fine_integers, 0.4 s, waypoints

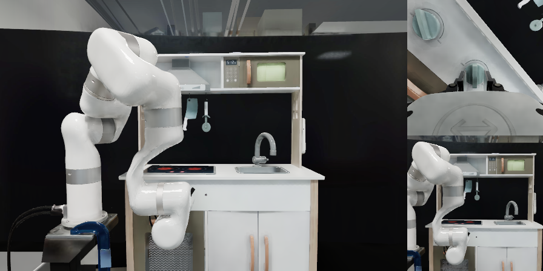R 278 113 200, 1 100 0, 68 -1 73, 28. Camera 374 -762 450, -2 100 -4, 100 2 -1
27797,11277,20026,-7106,-17824,-17922,2833

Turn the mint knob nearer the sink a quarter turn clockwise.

27749,12658,20058,-7074,-17808,-17917,2290
